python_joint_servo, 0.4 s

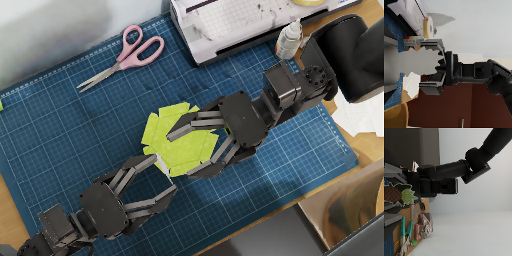R joints -77 -43 144 -100 -53 -57 4, 268 -6 201, 4 100 -2, 100 -5 -5, 55. L joints -51 54 -115 -92 47 -50 -21, 264 38 154, 5 -100 -3, -100 -5 4, 50. Camera 172 37 836, 19 -11 -98, -51 -86 0
right.servo_j([-1.353, -0.755, 2.519, -1.744, -0.925, -0.994, 0.076])
right.gripper.move(0.055)
left.servo_j([-0.896, 0.945, -2.000, -1.611, 0.828, -0.867, -0.375])
left.gripper.move(0.050)

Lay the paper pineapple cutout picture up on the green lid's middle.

right.servo_j([-1.341, -0.737, 2.504, -1.691, -0.899, -1.031, 0.109])
right.gripper.move(0.056)
left.servo_j([-0.894, 0.908, -1.986, -1.556, 0.819, -0.911, -0.420])
left.gripper.move(0.039)
